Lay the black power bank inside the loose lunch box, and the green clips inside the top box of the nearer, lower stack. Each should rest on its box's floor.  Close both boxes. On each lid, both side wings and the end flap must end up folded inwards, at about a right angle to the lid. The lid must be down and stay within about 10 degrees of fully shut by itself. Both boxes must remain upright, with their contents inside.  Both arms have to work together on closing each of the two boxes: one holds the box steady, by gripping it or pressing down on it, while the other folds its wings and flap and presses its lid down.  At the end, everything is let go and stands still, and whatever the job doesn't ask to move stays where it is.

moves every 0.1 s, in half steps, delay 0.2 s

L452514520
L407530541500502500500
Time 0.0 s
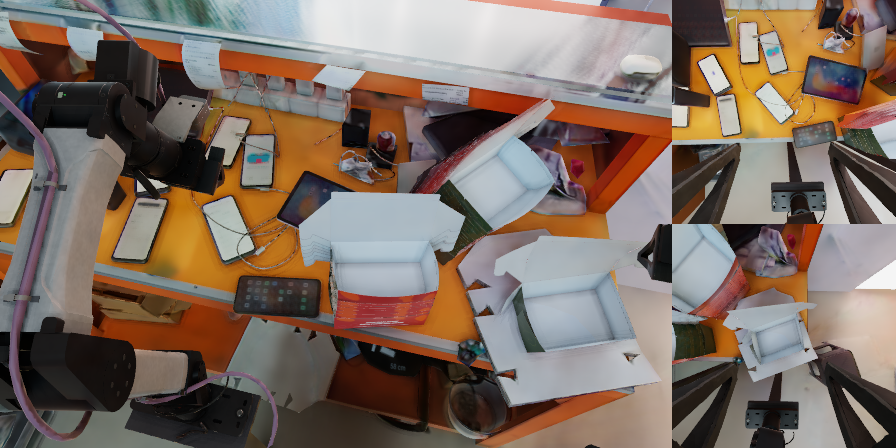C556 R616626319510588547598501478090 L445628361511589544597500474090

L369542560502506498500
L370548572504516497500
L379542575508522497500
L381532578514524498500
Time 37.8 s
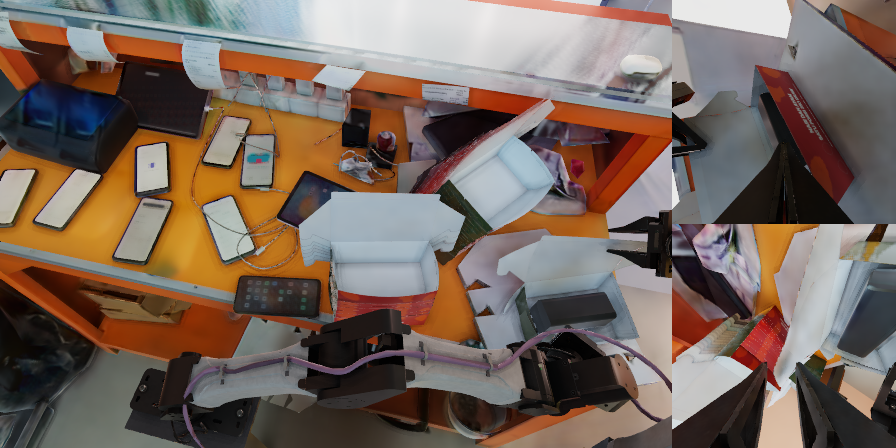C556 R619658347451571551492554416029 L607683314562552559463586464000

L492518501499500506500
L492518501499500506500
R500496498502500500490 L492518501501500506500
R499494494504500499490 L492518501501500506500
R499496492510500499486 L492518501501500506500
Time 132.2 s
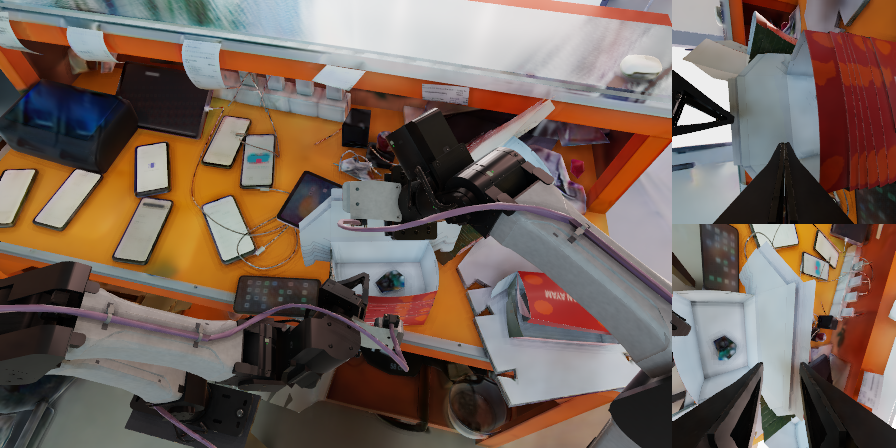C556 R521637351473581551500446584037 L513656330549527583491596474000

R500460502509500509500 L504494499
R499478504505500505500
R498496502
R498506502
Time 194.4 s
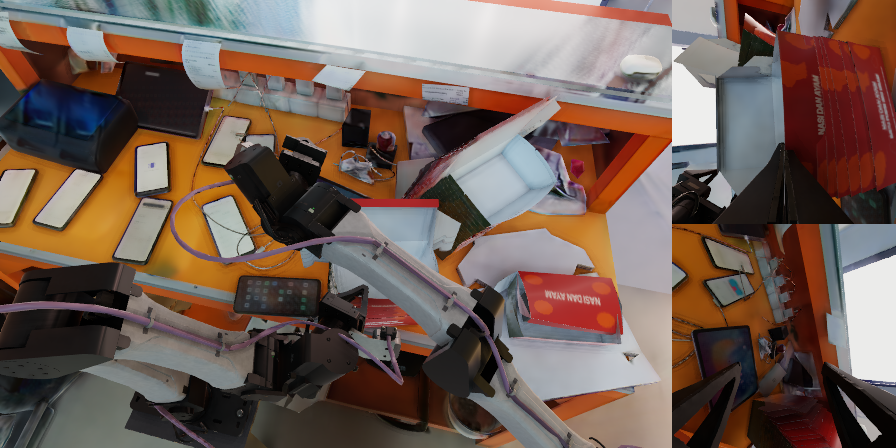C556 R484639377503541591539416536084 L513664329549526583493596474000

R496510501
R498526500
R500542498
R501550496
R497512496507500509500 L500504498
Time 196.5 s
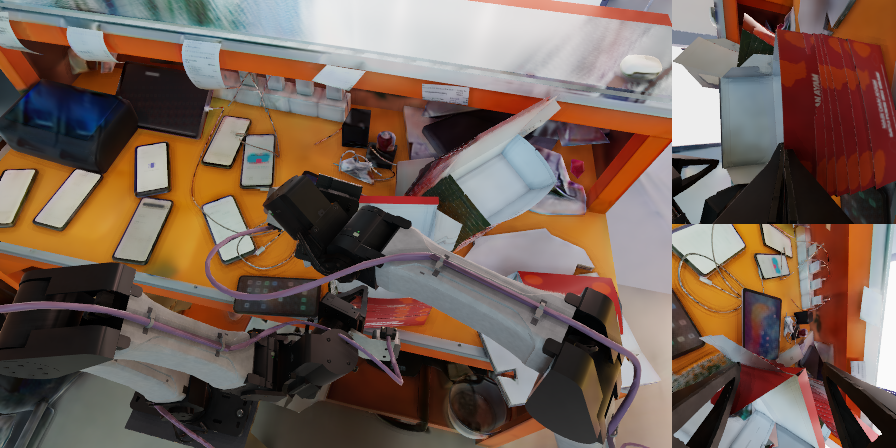C556 R500644355493562579532427560084 L513664329549526583493596474000

R488456487504494516500
R488446471502494512500
R479430464498492529489
R469414464494488547489
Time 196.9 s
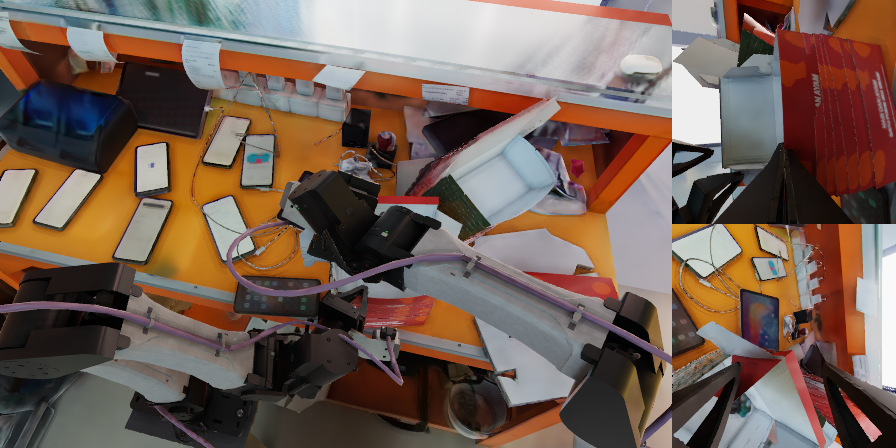C556 R502642356490561579536429560084 L513664329549526583493596474000

R475412477492488560479
R485416490488488564485
R499430510488492560478
R518444528485496556485
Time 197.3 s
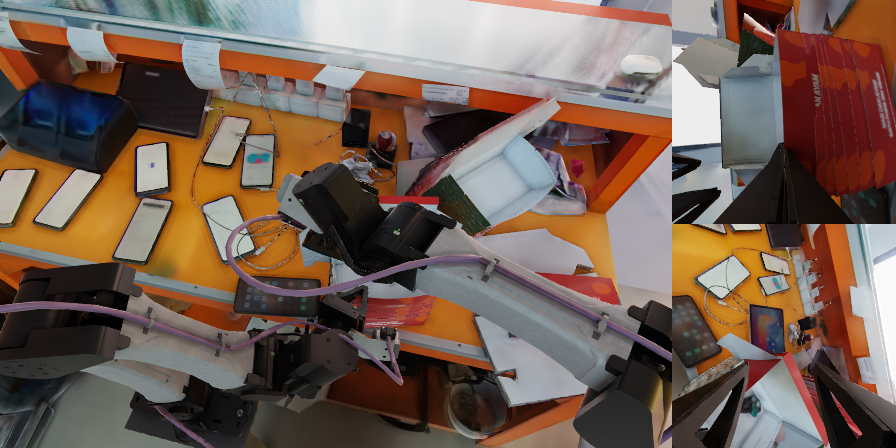C556 R498634352475561575547440564060 L513664329549526583493596474000

R529462538484500547478
R534472542481500543485
R534482546480504535478
R535488550482506529485
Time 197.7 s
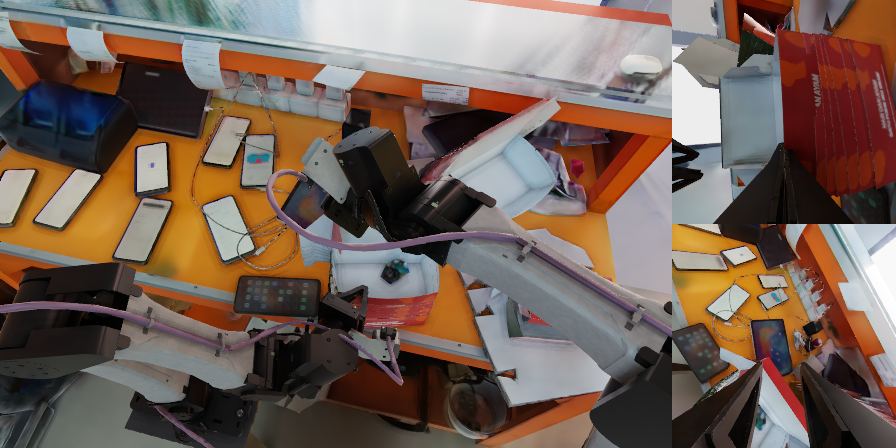C556 R505631360466561571562457566031 L513664329549526583493596474000

R527506553478510519482
R523538551473514510489
R511566541468518500490
R504578530465520495500
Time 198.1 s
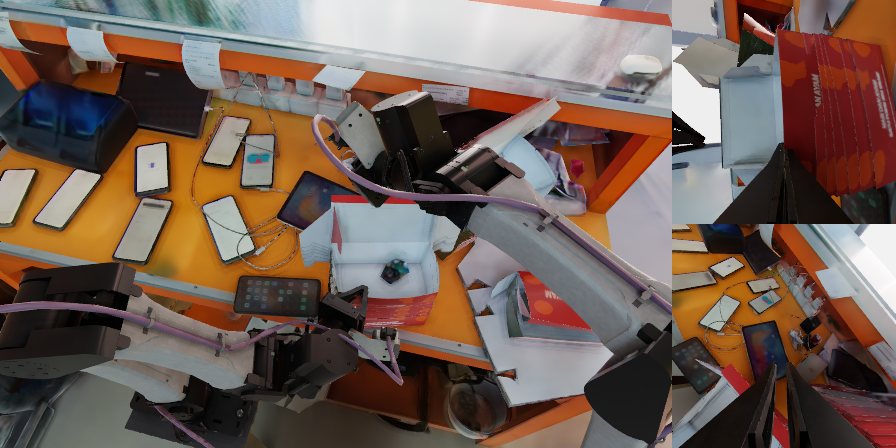C556 R512629371466562570572469562003 L513664329549526583493596474000

R500566516469518492500
R505550507475516493500
R512530496483510494500
R511516492491506495500
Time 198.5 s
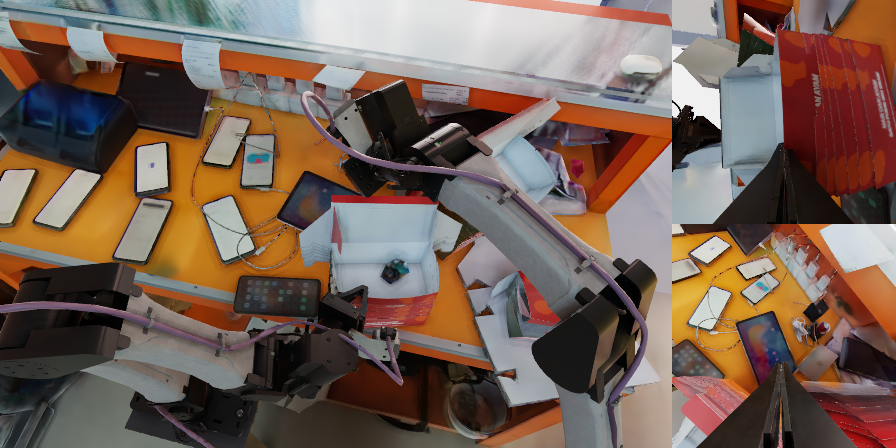C556 R511639377473572564577476559000 L513664329549526583493596474000

R507508493
R503504496
R502502498
hold
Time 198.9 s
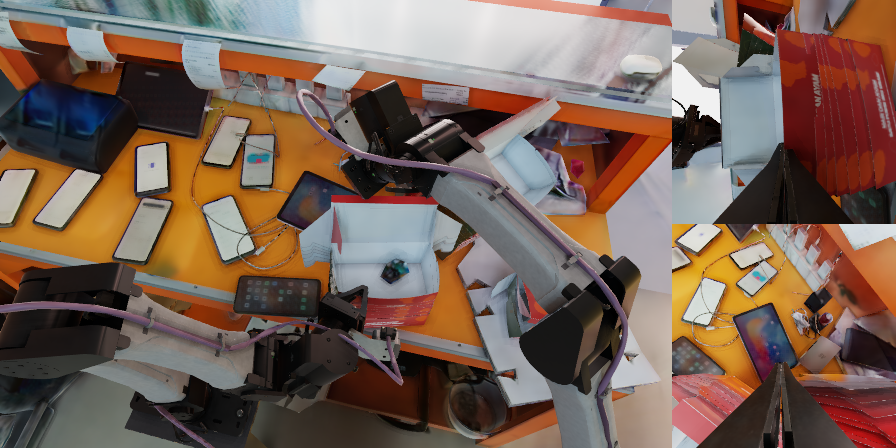C556 R512641376477575562578477558000 L513664329549526583493596474000

hold
hold
hold
R515476488501486478500
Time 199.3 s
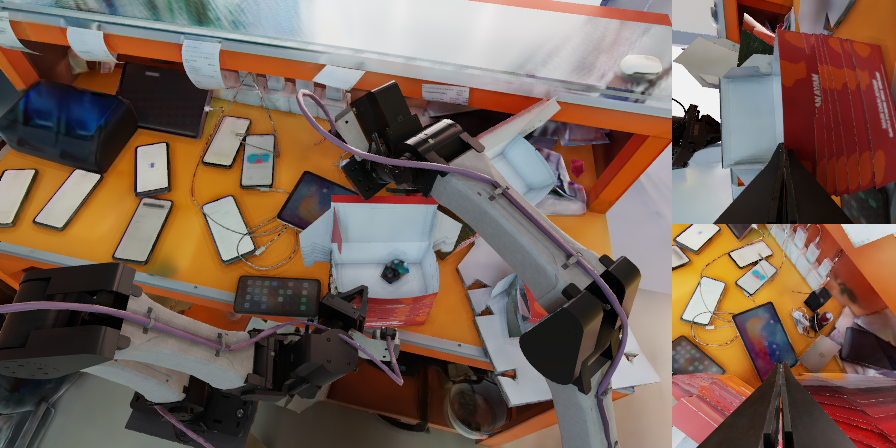C556 R512641376477575562578477558000 L513664329549526583493596474000

R527450476504474455500
R535436457508462438500
R542448434508456426500
R532484405506450425500
R522496394509446430500
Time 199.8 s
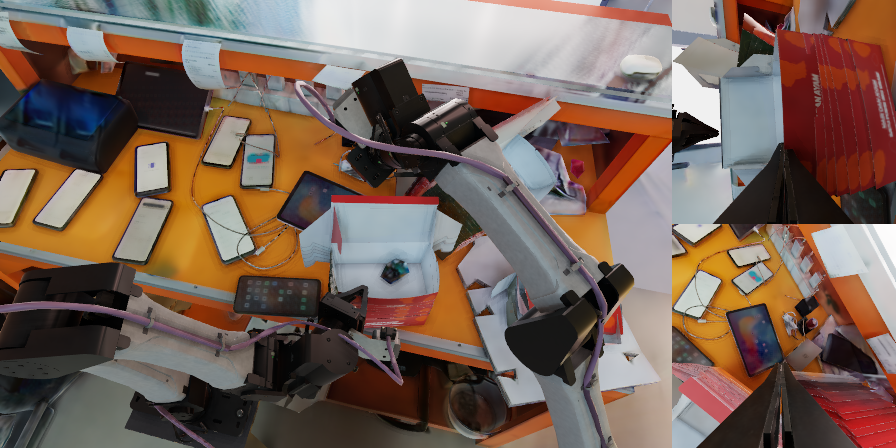C556 R515629374484574565565459564000 L513664329549526583493596474000

R514486393520444451500
R498464411533442473500
R481476432538442495500
R465496448539440505500
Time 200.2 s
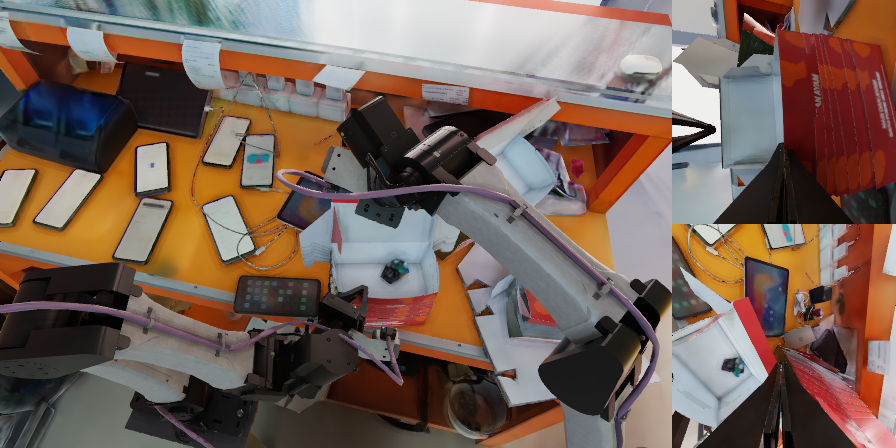C556 R518636354492580559528445579000 L513664329549526583493596474000

R453522468537440517500
R441534480534438528500
R435534499532440540500
R433530511532440546500
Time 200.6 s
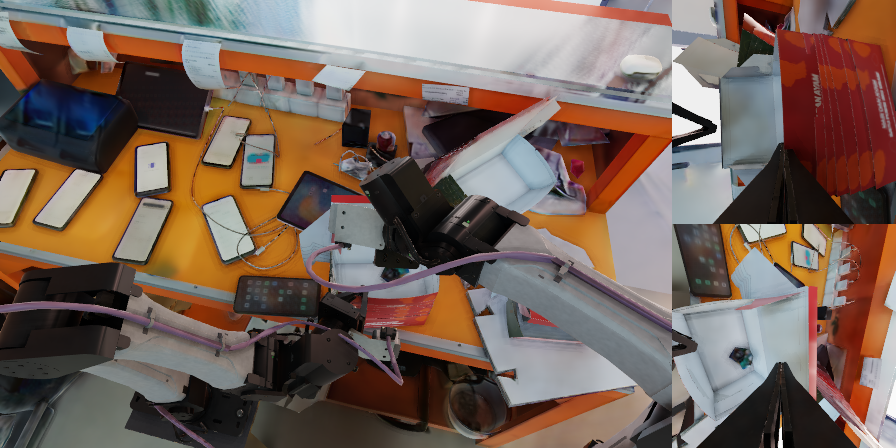C556 R517646345476574563507437577000 L513664329549526583493596474000

R430500523528454543500
R427474526525468533500
R424450518522478525500
R438464506514486516500
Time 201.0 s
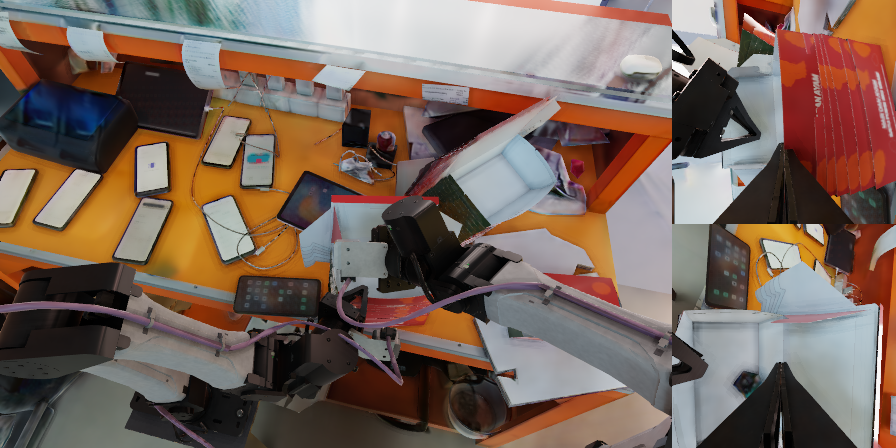C556 R512655346454565561501432573000 L513664329549526583493596474000

R449472497510490511500
R455474494507492509500
R467478498507494507500
R476480501505496507500
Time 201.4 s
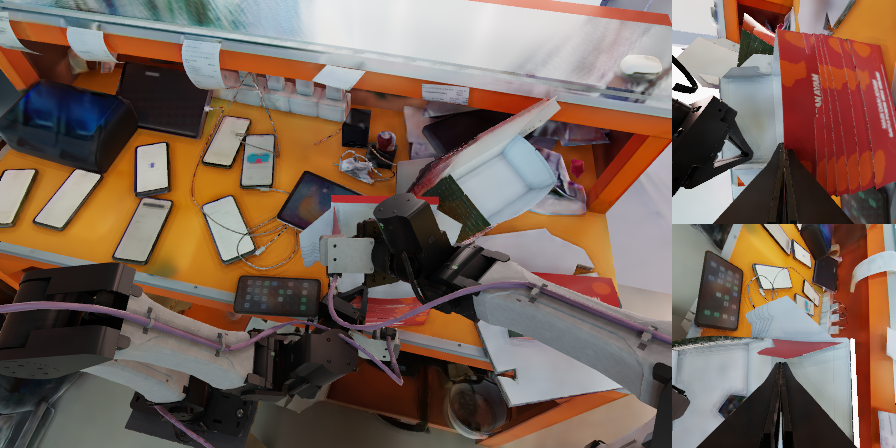C556 R505653346449560561500429571000 L513664329549526583493596474000

R484484502505498507500
R486482504505498507500
R486484504505498507500
R486484504503498506500
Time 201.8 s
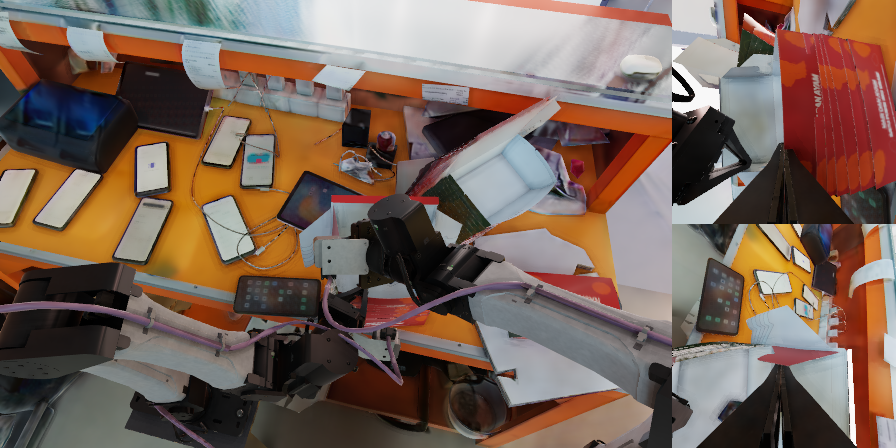C556 R504653346448560561500429570000 L513664329549526583493596474000

R488486502503498506500
R490490501
R494494499
hold
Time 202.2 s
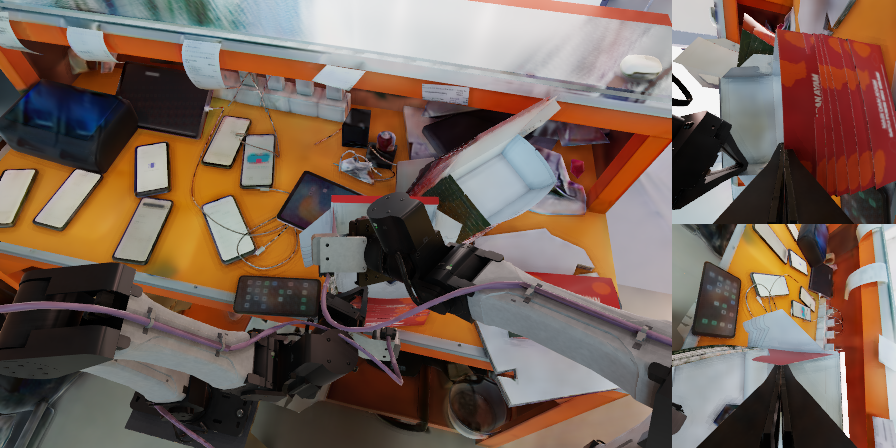C556 R502651347447558562501428569000 L513664329549526583493596474000

hold
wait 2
R524492501518506496514
R547484502535512493508
R557474505549516489510
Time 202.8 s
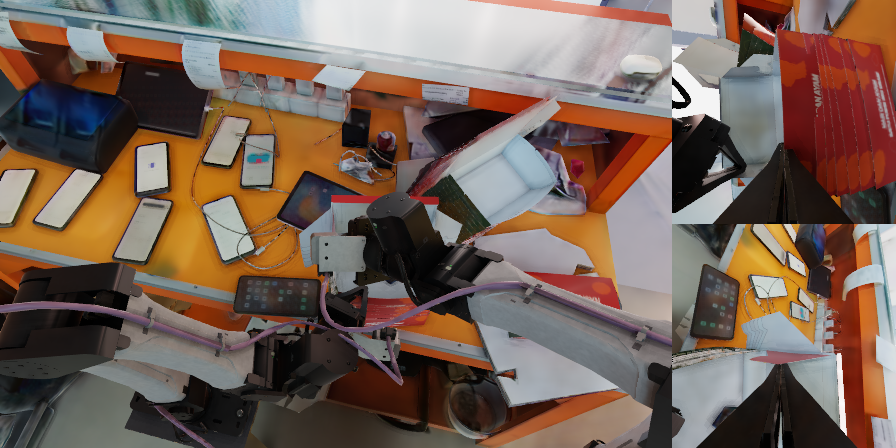C556 R502650347446557562502427568003 L513664329549526583493596474000

R560454510561520486500
R551428521571522489511
R552424523575524488508
R554426523575526488511
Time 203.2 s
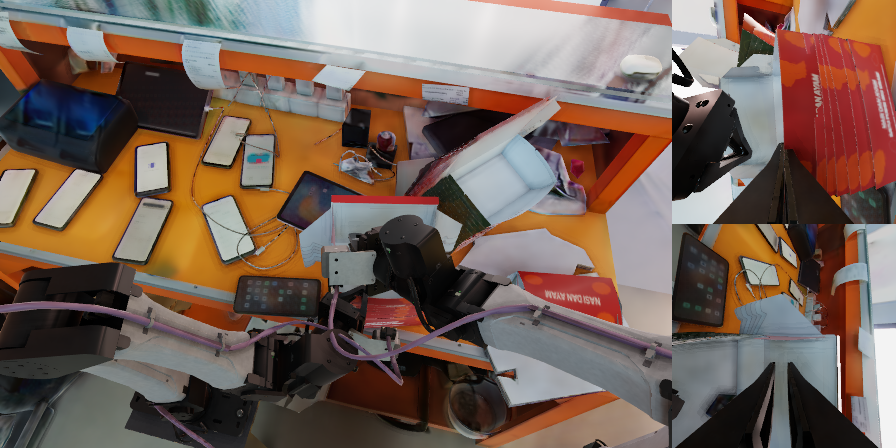C556 R508650346453544576501414551016 L513664329549526583493596474000

R555422523577528488507
R546430526557522492500
R534442530540518497500
R525460533522512497500
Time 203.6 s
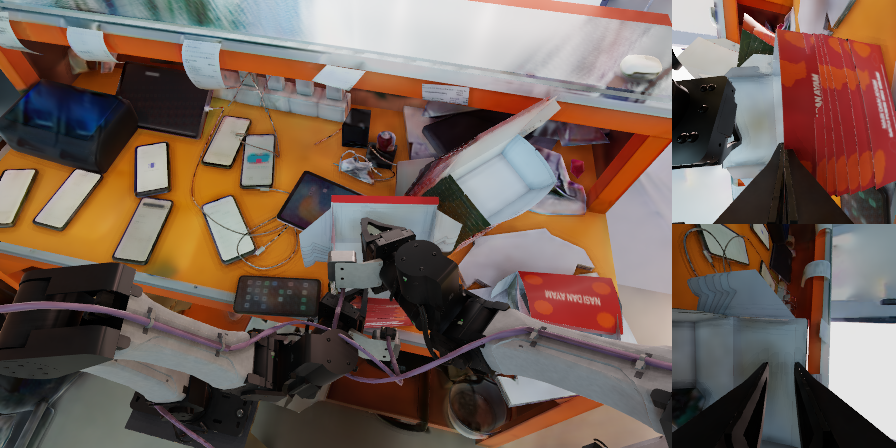C556 R514643349462520590498402521026 L513664329549526583493596474000

R519482534512508496500
R517488538507508495500
R515484538506506497500
R510486527
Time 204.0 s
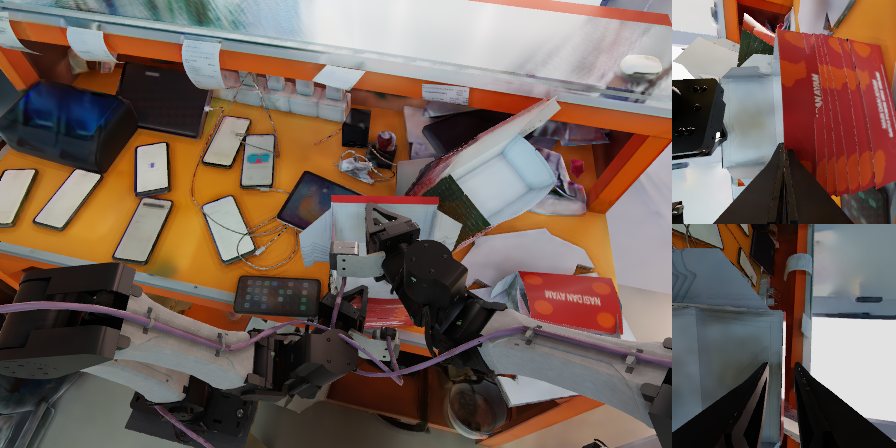C556 R515639353465513593499401513026 L513664329549526583493596474000

R508492517
R507498507
R507502505
R509500505
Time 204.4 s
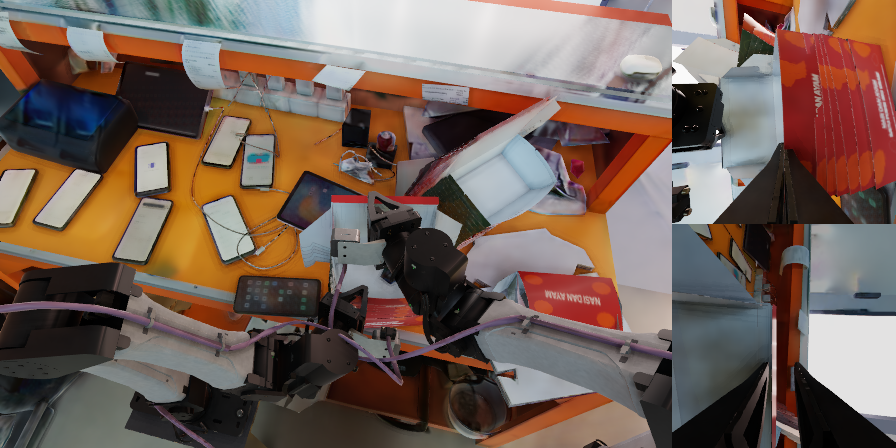C556 R515638355466511593500401512026 L513664329549526583493596474000

R509500505
R509500505
R507500505
hold
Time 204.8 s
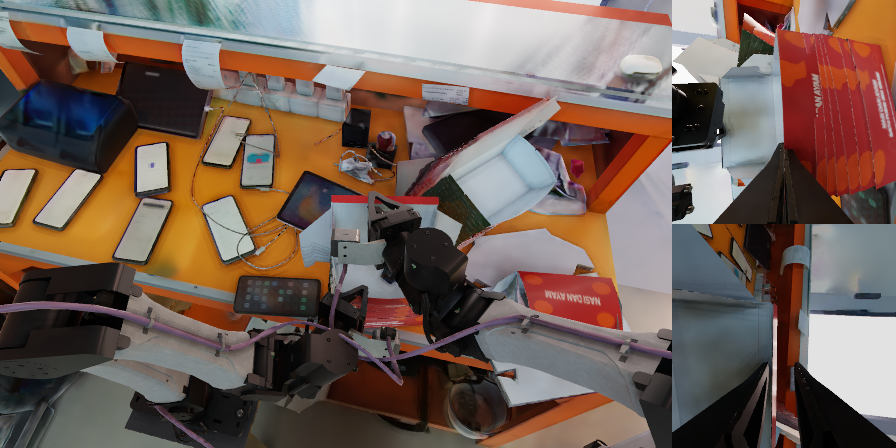C556 R516638356467511594499401512026 L513664329549526583493596474000

hold
hold
hold
R500498500
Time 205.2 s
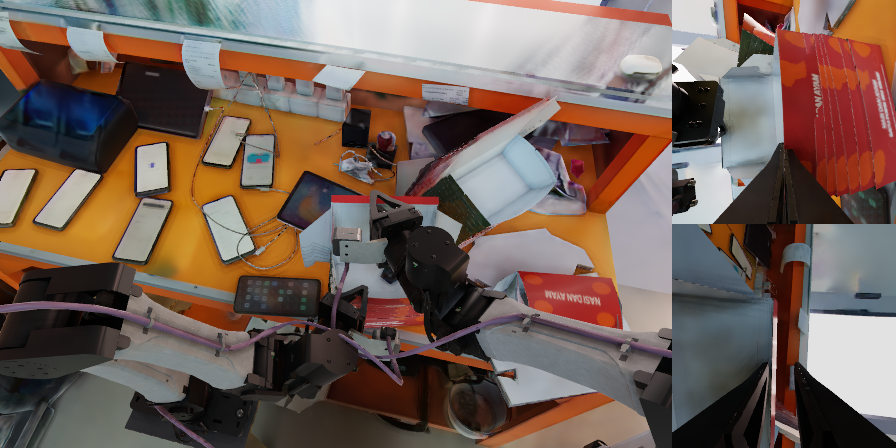C556 R516638356467511594498401511026 L513664329549526583493596474000

R500494500
R500492500
R500488500
R500488500
R500492500
R502494498
R502494498
R502494498
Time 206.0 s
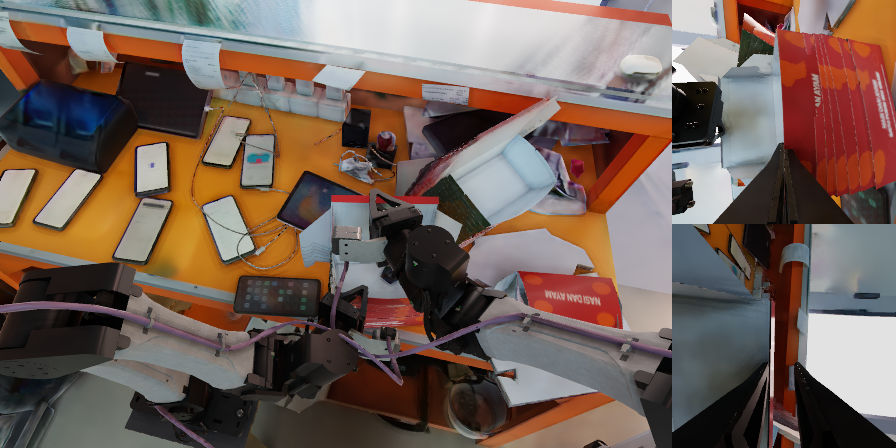C556 R516637356467511594498401511026 L513664329549526583493596474000

R502494498
R502492498
R502492498
R502490498
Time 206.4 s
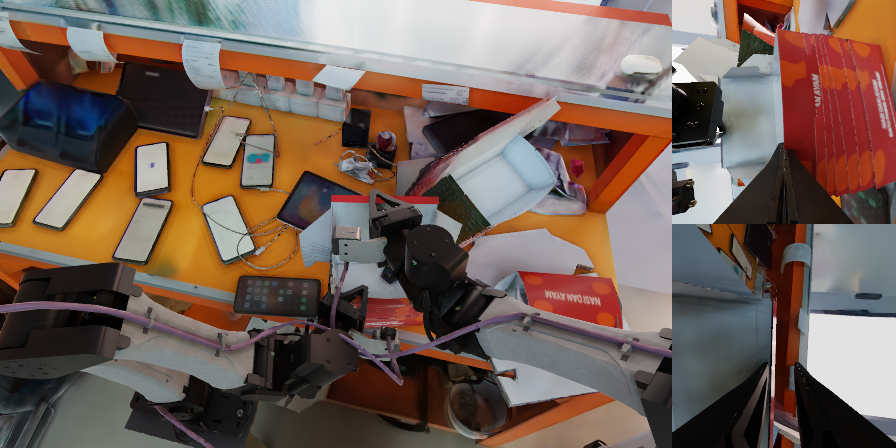C556 R516637356467512594497401512026 L513664329549526583493596474000

R502490498
R500492500
R500496500
hold
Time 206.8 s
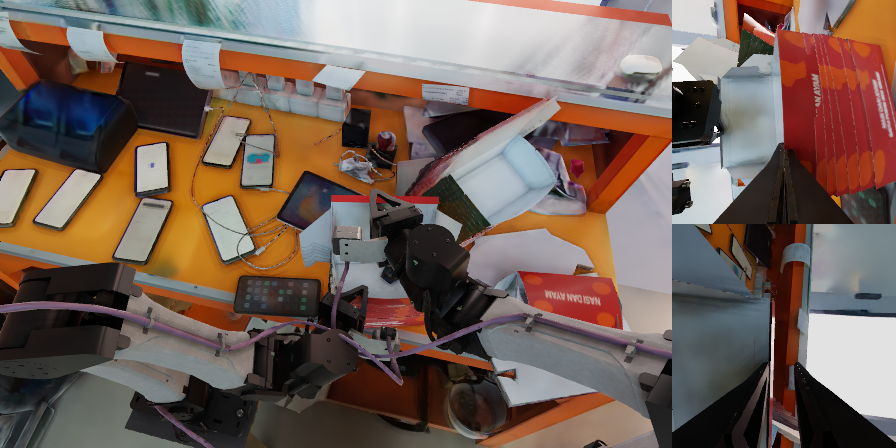C556 R516637356467512594498401512026 L513664329549526583493596474000

hold
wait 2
R500496500
R504496487
R508498473
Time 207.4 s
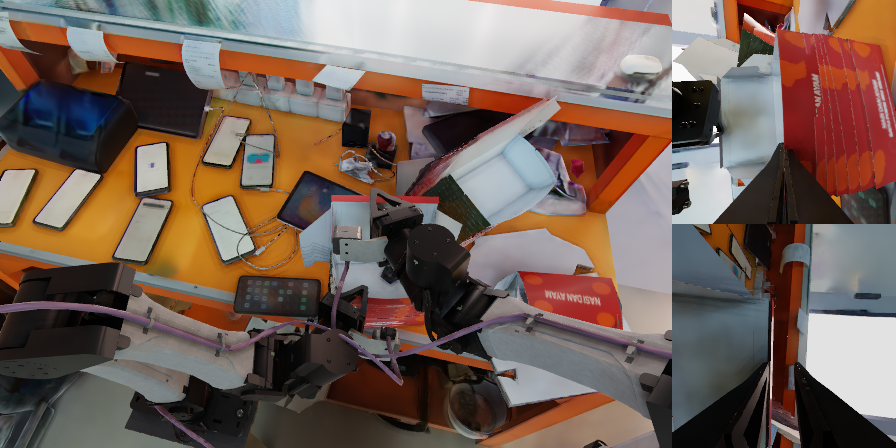C556 R516636356467512594498401512026 L513664329549526583493596474000

R513498460500500500494
R520506453498500498494
R509500479466500499486
R503492510433500497489
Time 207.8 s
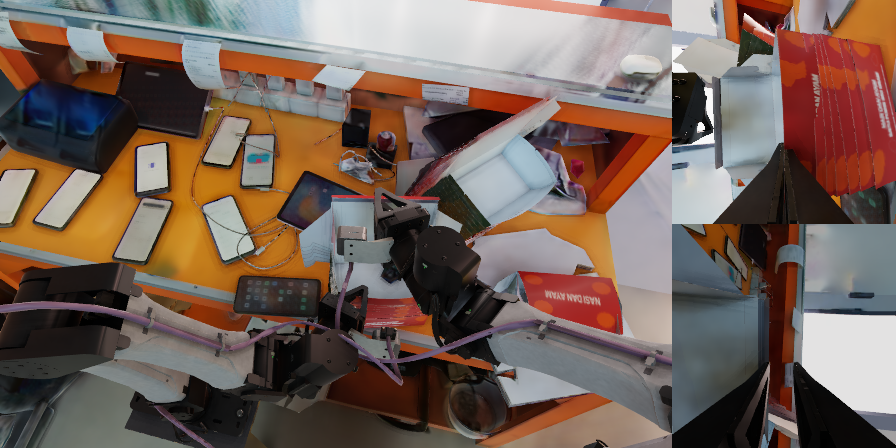C556 R518632352466508594500400509021 L513664329549526583493596474000

R496504543407504496491
R497538555392504494500
R496626559373504485494
R493698553358502477500
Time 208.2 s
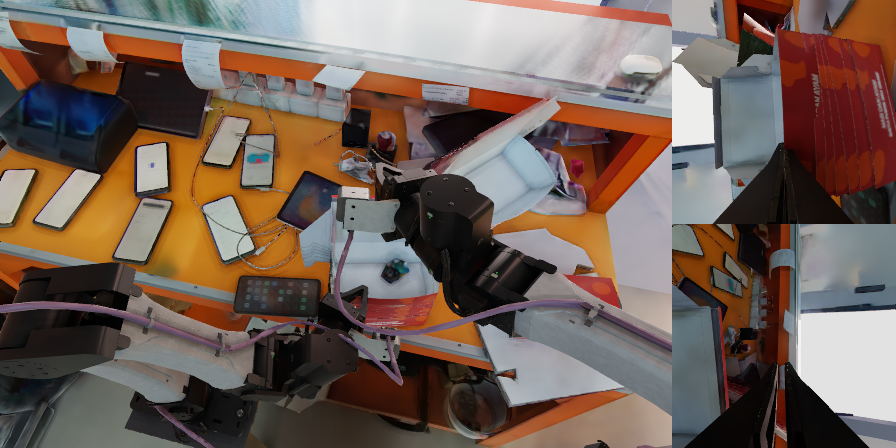C556 R517611360465524590510405529004 L513664329549526583493596474000

R499708510384500477500
R510680468417498481500
R518636423444496485500
R510586422465496493500
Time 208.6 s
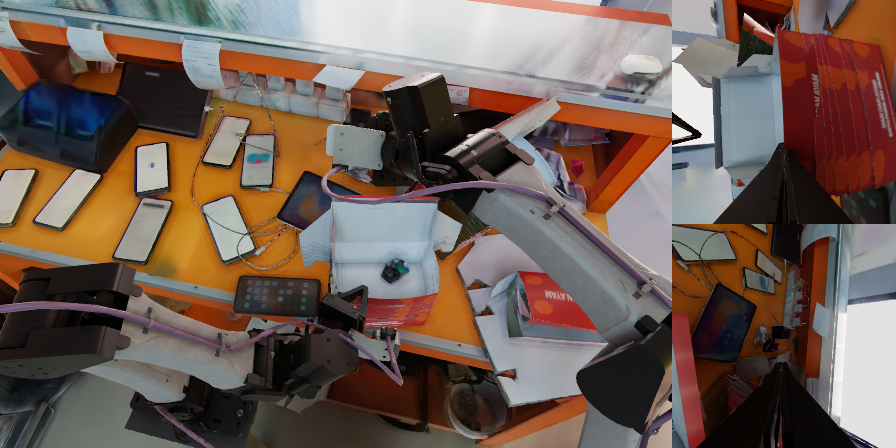C556 R516629372469565569506429570000 L513664329549526583493596474000

R510554420475498495500
R506524421484498500500
R510522412482498502500
R515536403476498501500
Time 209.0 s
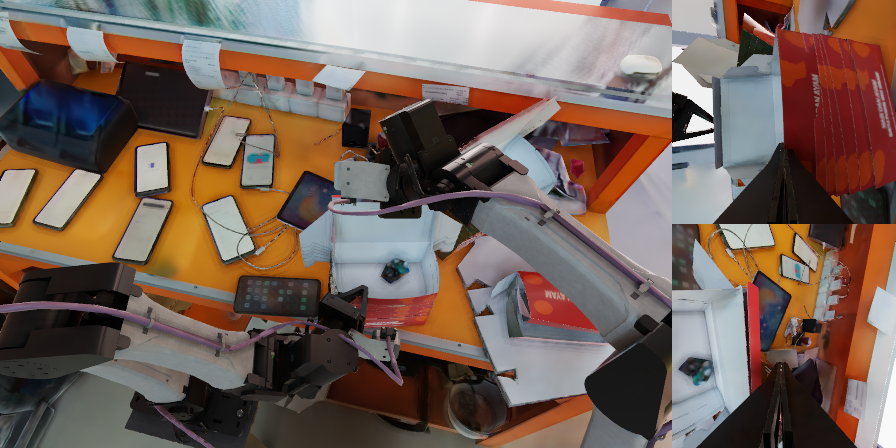C556 R518637362470574560504438578000 L513664329549526583493596474000

R525556402470498500500
R533572401466496501500
R539584410464496499500
R536582421464496499500
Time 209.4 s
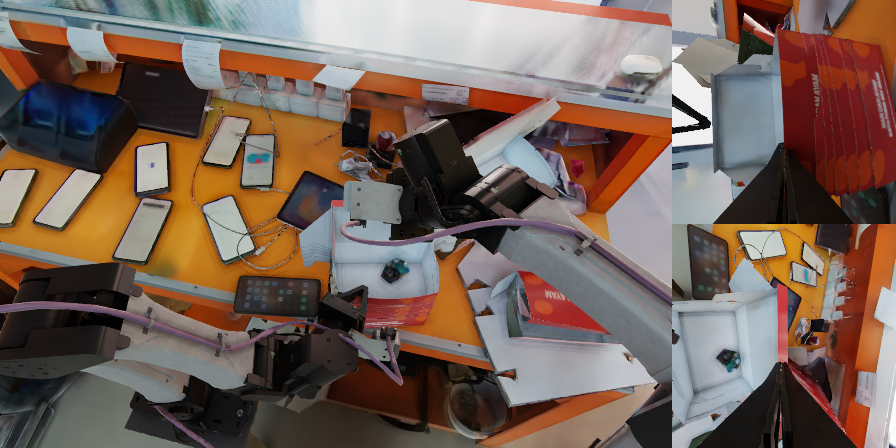C556 R521639349467577554505444583000 L513664329549526583493596474000

R527566442469496498500
R522556457473498497500
R516546468479498497500
R512538472483498496500
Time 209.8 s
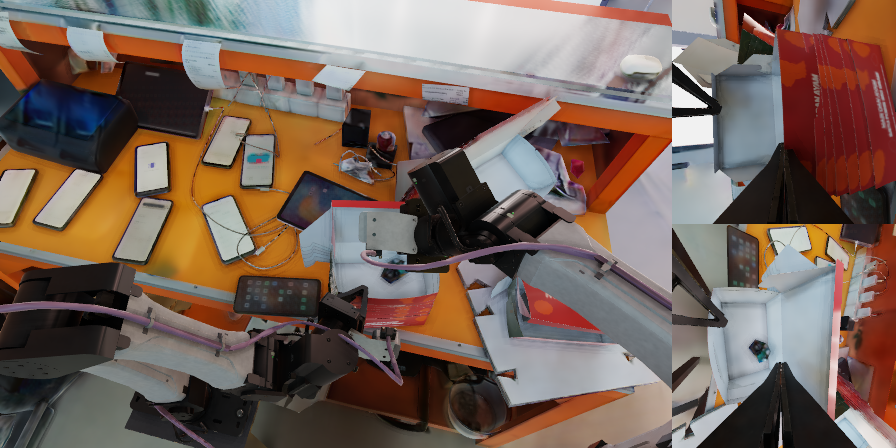C556 R525646341466582545504453588000 L513664329549526583493596474000

R511534474485498496500
R511532478487500496500
R511532478487500496500
R510532481487500496500
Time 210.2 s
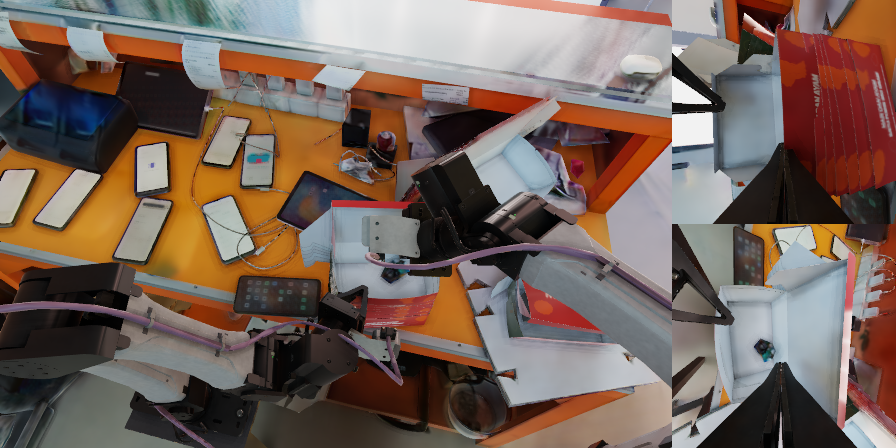C556 R525647340465583543504455589000 L513664329549526583493596474000

R508526485489500495500
R505516489492500497500
R503512494
R502508498
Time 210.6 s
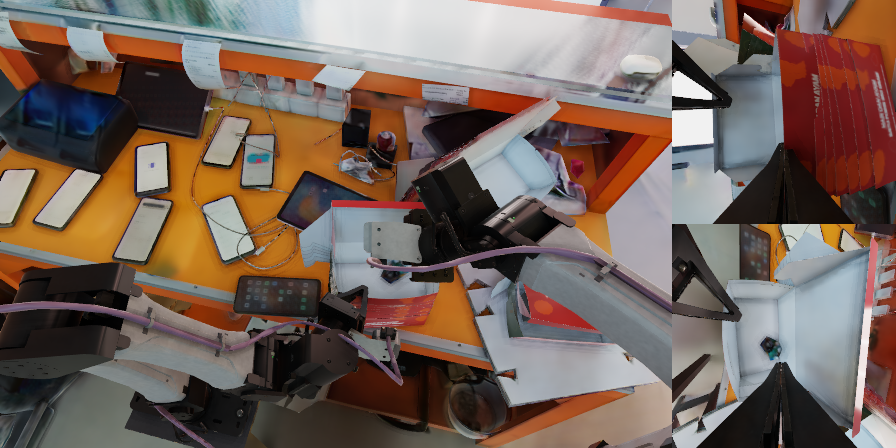C556 R527649338466585540503459591000 L513664329549526583493596474000

R502508500
R500506500
R498504502
R498504502
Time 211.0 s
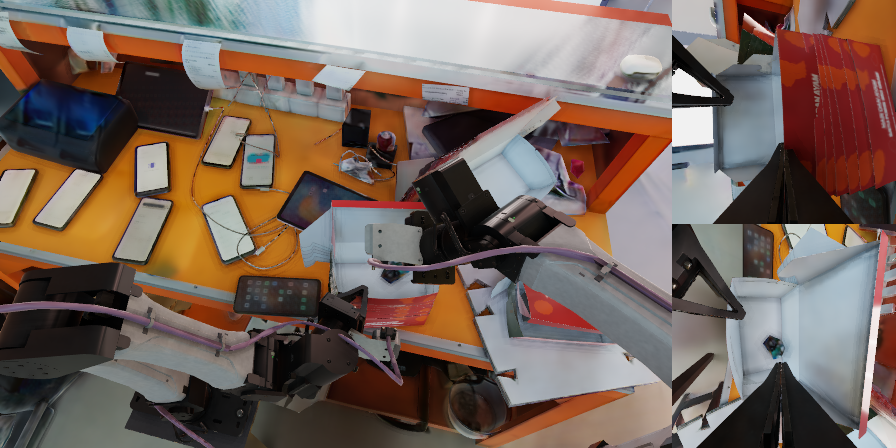C556 R527650337466586539503460592000 L513664329549526583493596474000

R498504502
R498504502
R498504502
hold
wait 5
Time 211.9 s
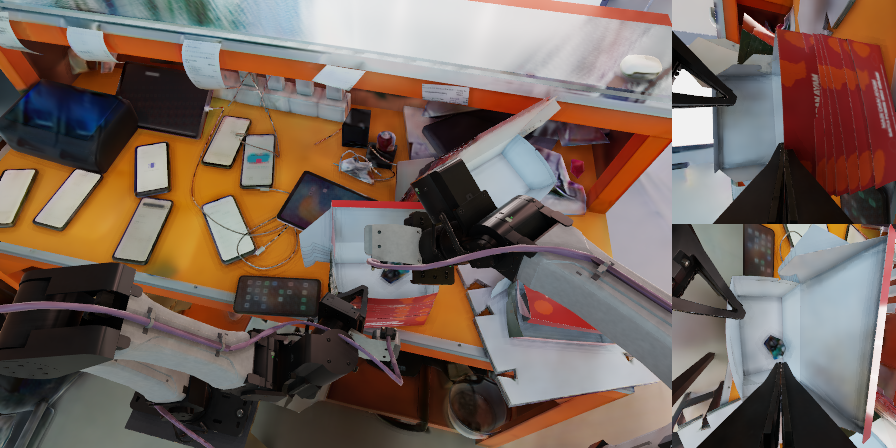C556 R527651337466586538503460592000 L513664329549526583493596474000

R493464509508500499500
R486430516514500498500
R480406531522502497500
R479400541526502495500
R481426551521502491500
R482452563519502487500
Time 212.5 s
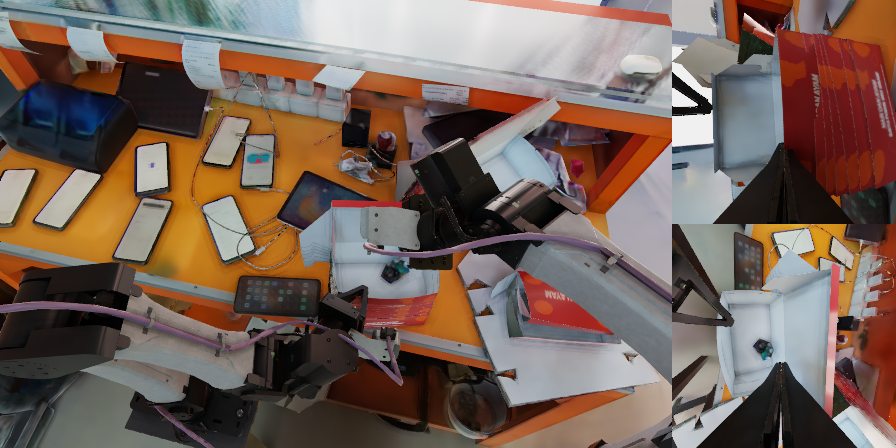C556 R524638342465582546505453588000 L513664329549526583493596474000

R489474554515502488500
R492488560513502488500
R492490562511502490500
R491488554511500494500
